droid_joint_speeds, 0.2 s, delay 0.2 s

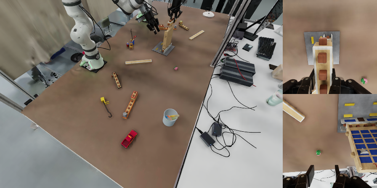R joints 23 1 29 -131 -56 139 -78, 429 -119 250, 62 -6 -78, 12 99 1, 46. L joints -36 16 -5 -101 -10 124 -119, 492 76 275, 0 -20 -98, 99 -10 2, 32. Camera 850 -1135 850, -29 50 -82, 87 49 -1

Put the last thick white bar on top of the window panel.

[-0.07, 0.22, -0.07, 0.08, -0.33, 0.06, 0.23, 0.47, -0.06, 0.07, 0.00, 0.05, 0.02, 0.06, -0.06, 1.00]
